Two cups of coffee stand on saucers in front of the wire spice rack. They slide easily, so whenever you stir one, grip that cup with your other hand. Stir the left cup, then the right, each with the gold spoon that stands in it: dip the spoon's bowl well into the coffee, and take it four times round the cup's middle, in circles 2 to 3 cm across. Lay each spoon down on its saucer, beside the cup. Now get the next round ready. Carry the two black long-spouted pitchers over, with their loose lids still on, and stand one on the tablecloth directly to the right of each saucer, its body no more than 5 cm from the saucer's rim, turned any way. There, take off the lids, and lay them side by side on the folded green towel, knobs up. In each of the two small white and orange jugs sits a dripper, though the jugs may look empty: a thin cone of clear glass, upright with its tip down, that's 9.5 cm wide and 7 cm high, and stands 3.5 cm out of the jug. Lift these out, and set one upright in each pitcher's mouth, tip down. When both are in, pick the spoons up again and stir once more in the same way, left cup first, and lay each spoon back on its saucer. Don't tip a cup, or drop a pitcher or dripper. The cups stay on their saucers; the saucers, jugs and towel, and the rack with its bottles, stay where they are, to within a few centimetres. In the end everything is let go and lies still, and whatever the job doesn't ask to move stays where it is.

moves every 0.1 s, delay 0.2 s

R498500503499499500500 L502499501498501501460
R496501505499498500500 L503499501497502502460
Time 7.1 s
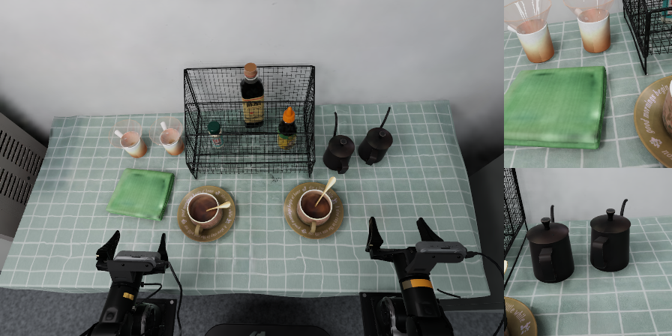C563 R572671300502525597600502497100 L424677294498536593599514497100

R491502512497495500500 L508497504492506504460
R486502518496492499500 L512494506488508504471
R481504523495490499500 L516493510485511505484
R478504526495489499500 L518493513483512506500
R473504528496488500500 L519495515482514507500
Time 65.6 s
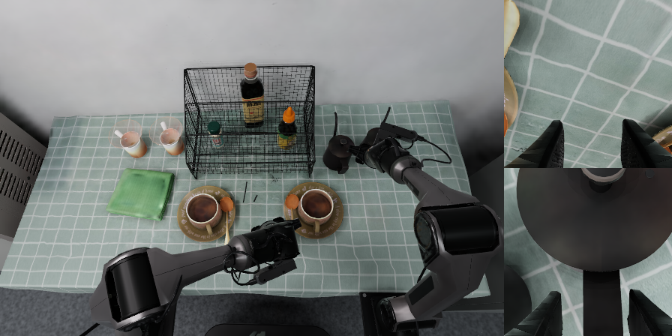C563 R576700355518590540591500459029 L494690300494595531411508456030

R500501500500500500480 L478485507499476482500
R500501500500500500484 L477485507499476482500
R500499500500500500484 L477485507499476482500
R500496500500500500484 L477485506499476482500
R500488500 L477485506500476482500
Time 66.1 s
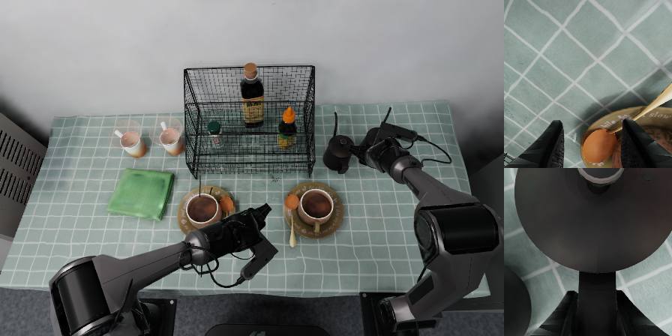C563 R576700355518590540591500459017 L483686302502595530429522434030

R500480499 L477485506500477482500
R500475499 L477485506500477482500
R500470500 L478485506500476482500
R499473503 L478486505500476482500
R499478505503499500490 L479486505501476482500
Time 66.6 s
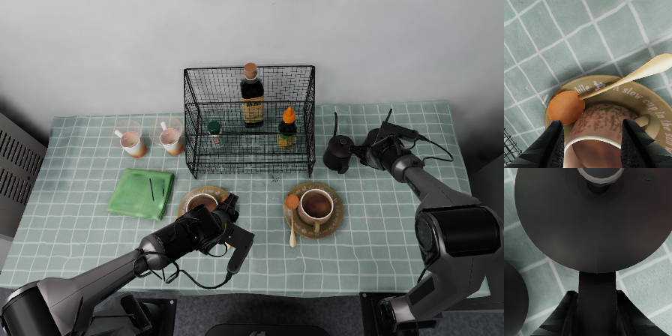C563 R576698353519591537591498459017 L471681303511594532457533416030

R499483505503499500490 L479486504501476482500
R499485504503499500490 L479486504502476483500
R499486504503499501490 L479486504502476483500
R499486505504499501490 L479486504502476483500
R499488504503500500490 L479486504502476482500
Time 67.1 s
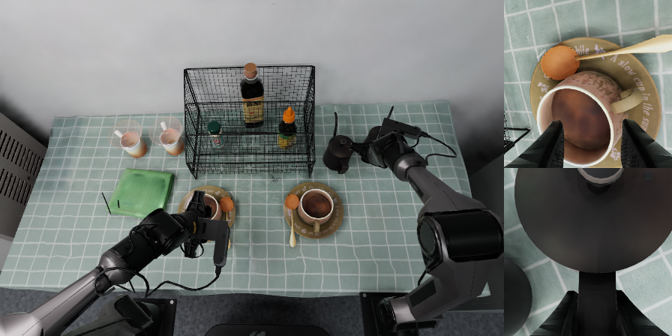C563 R576694353518591537591499459017 L459677303517591538494539408030

R500493503 L480487504503476482500
R500497501 L480487504503476483500
L481487504504476483500
L481487503504476483500
L481487503504475483500
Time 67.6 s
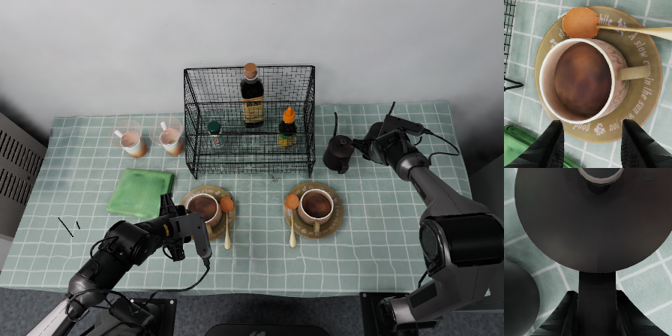C563 R576692354518590539591500459017 L449674302520586546529539413030

L481487503504475483500
L482487503504475484500
L482487502505476484500
L482488501505475484500
L483489501505476484500
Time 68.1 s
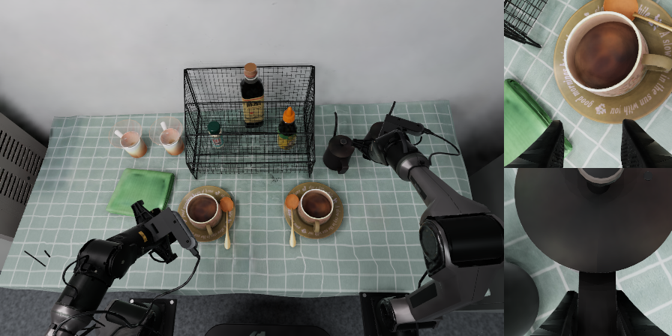C563 R576692354518590539591499459017 L440671300519581555561534429030

L484489501505475484500
L484488500505476484500
L484489500505475484500
L485490499505476484500
L486491498504476484500
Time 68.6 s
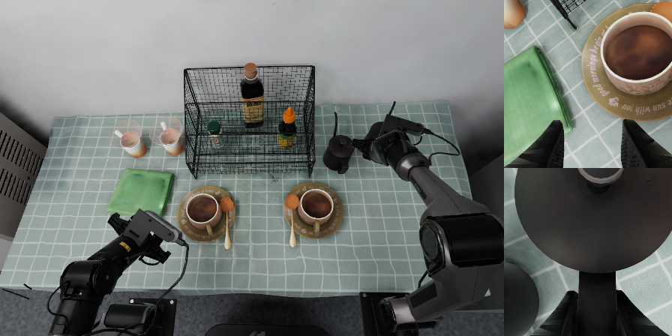C563 R576692354518590539591499459017 L434669299514575564583526451030

L487491498504477485500
L489492498504479486500
L491493499504483489500
L490494500504485490500
L490494500504485491500
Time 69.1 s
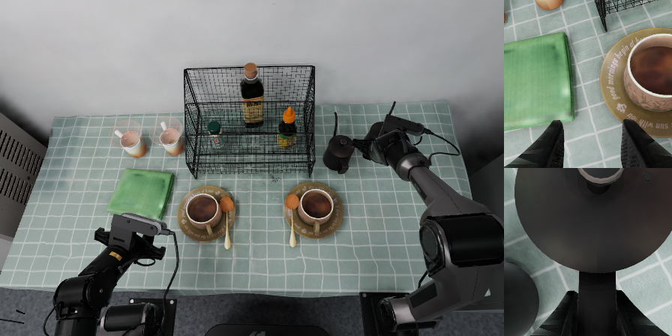C563 R576692354518590539591499459017 L429667297507571570597511479030

L491493501504487491500
L494493501504488491500
L493493501504489492500
L496494501504492493500
L498495501503494495500
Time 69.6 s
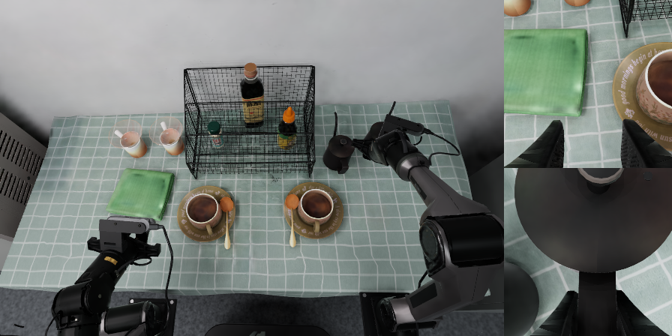C563 R576692354518590539591499459017 L426666297502569572600504494030

L500495502503497497500
L500495502503498497500
L500495502503498498500
L500495502503499498500
L500495502502499498500
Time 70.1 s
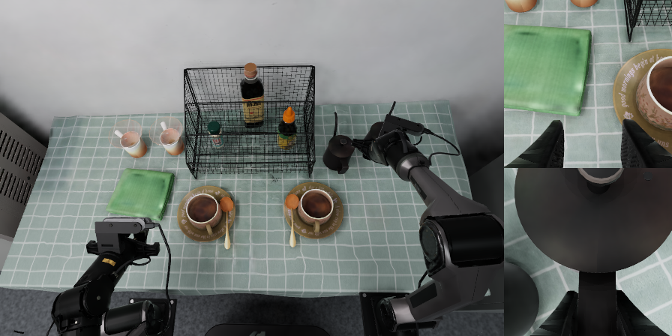C563 R576692354518590539591499459017 L426666297502568573600502496030

L500496502
L501498501
L500498501
hold
hold
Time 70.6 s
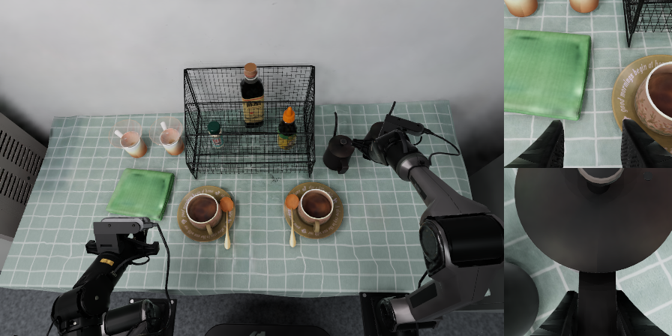C563 R576692354518590539591499459017 L426666297502567574600500497030

hold
hold
hold
hold
hold
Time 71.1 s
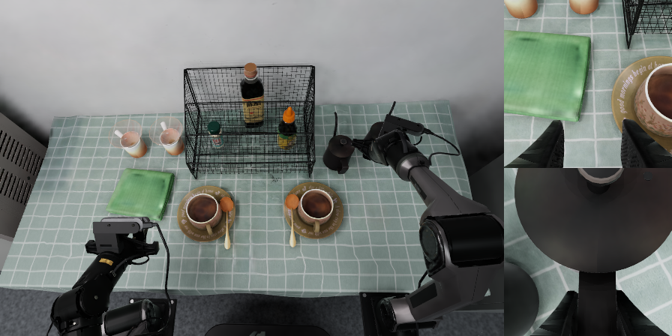C563 R576692354518590539591499459017 L426665297502567575600500497030

hold
R498500495
R496500489500501500490
R492500476500504500490
R489500467500506501490
R490500470500505501490
R490500468500505500490
R489501465500505500490
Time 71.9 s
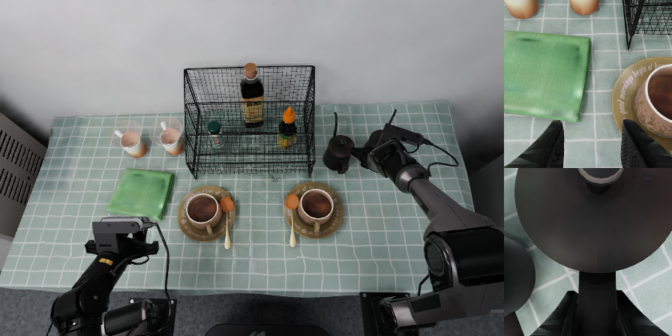C563 R573691343520590539589500454017 L426665297502567575600500497030

R488502462500506500490
R488503460499506500490
R488504459499506500490
R488504460499506500490
R488505460499507500490
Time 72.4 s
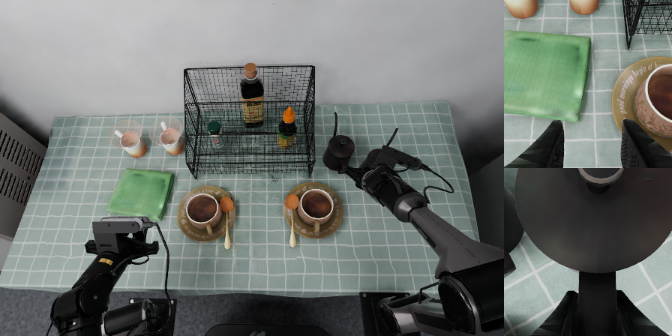C563 R567691329522590538586501449017 L426665297502567574600500497030

R488506460498506499490
R490507463498506499490
R496505475498504498490
R498508480499504498490
R498510482499503498490
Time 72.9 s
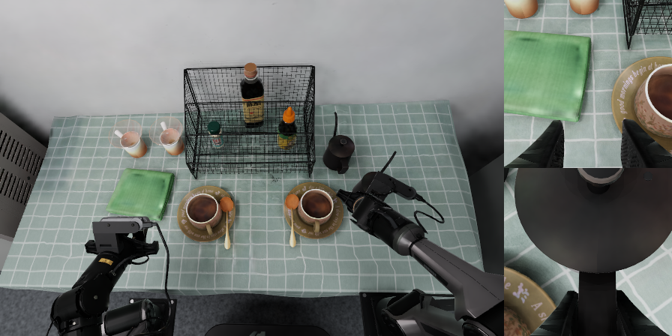C563 R561692315523590537583502444017 L426665297502567574600500497030

R498512482499503498490
R500510486498503498490
R502510491498502497490
R503510494498501497490
R504512495498501497490
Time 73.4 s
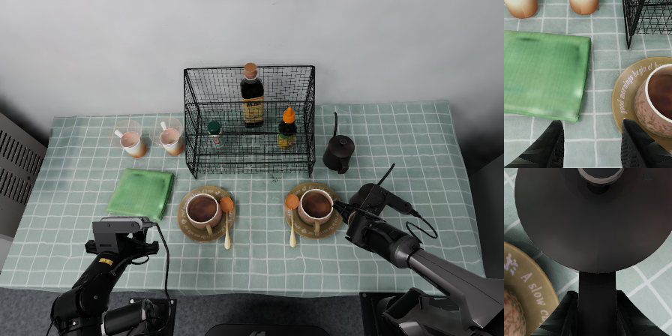C563 R559695309523590537581503441017 L426665297502567574600500497030

R504513496498500497490
R503511496498500497490
R503511497498500497490
R503512497498500497490
R504511497497500497490
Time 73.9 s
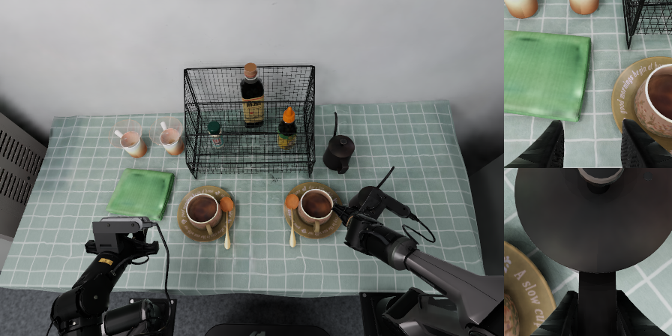C563 R559698309524590537581503441017 L426665297502567574600500497030

R504509497497500497490
R504507497497500497490
R504506497497500497490
R505505496498500497490
R505505497498500497490
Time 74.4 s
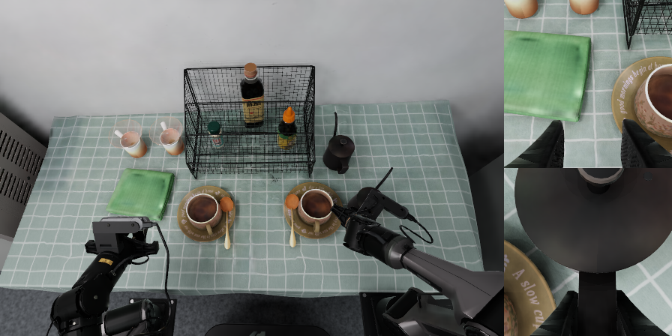C563 R559699309524590537581503441017 L426665297502567574600500497030

R504504497498500498490
R503503498
R502502498
R501502498
R501502498
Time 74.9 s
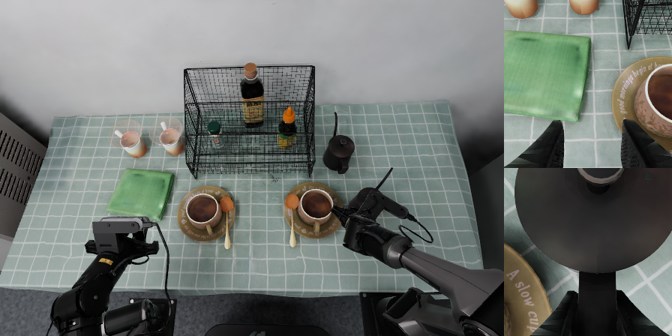C563 R559700309525590537582501442017 L426665297502567574600500497030

R501502498
R501502498
R501502498
R501501498
R501501498
R501501498
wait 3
R500501499500501500520
R501501499500501500520
R500500499500501500515
R499498503
R498497503
R498497503
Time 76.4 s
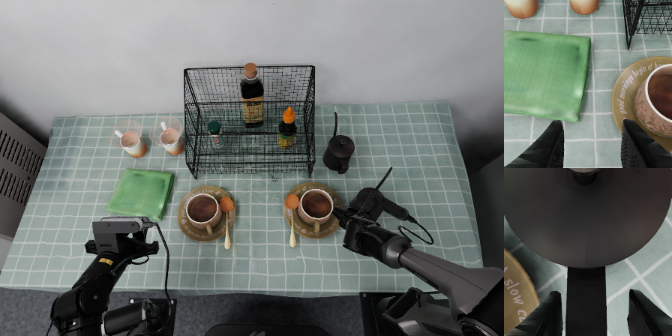C563 R560701307526590535581500441036 L426665297502567574600500497030

R498498503
R498496503
R498494502
R496487500
R494479497501498500500
R490471500500495501500
R488466504499492501500
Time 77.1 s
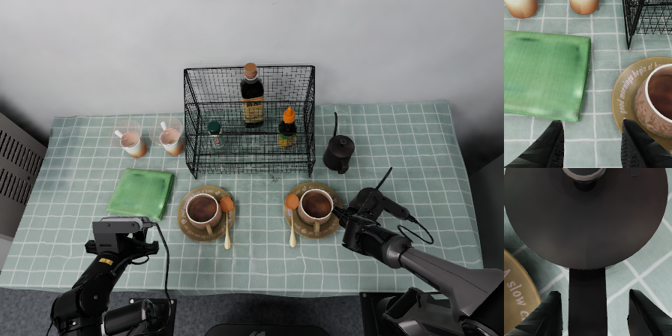C563 R559698308527590536580500440036 L426665297502567574600500497030

R486468516499486502500
R485472527499481502500
R489482523499484501500
R492489529500483501500
R493495535500481501500
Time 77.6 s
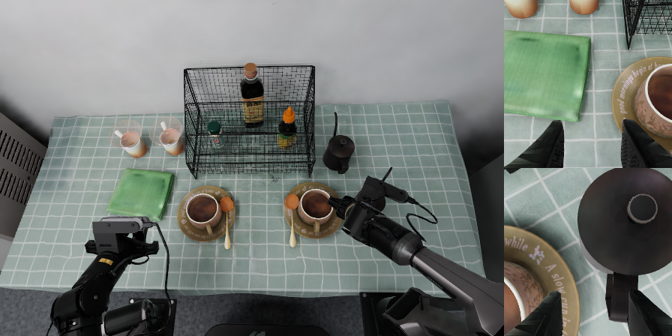C563 R555686314520590538589499455036 L426665297502567574600500497030

R493497533501482502500
R494499536502481502500
R496502539502481501500
R497503537503482501500
R497504534503484501500
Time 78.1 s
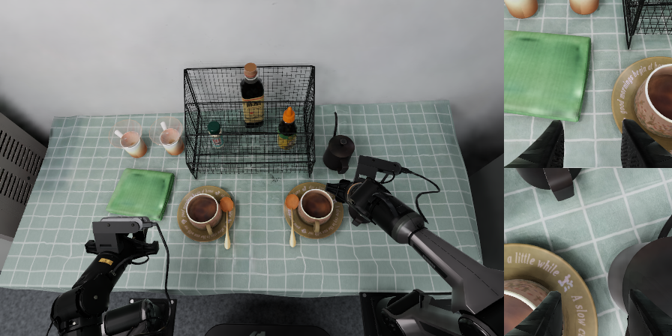C563 R554687327510591539598499478036 L426665297502567574600500497030

R498504530504486501500
R499504527504488501500
R499502524504490501500
R498501521504492501500
R498498516503494501500
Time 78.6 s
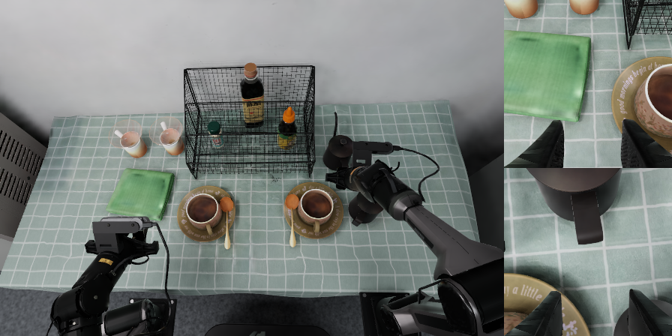C563 R554690336503591541600499494036 L426665297502567574600500497030

R498498514503495501500
R498498513503496501500
R499499514504496501500
R499499515504496501500
R499499515504496501500
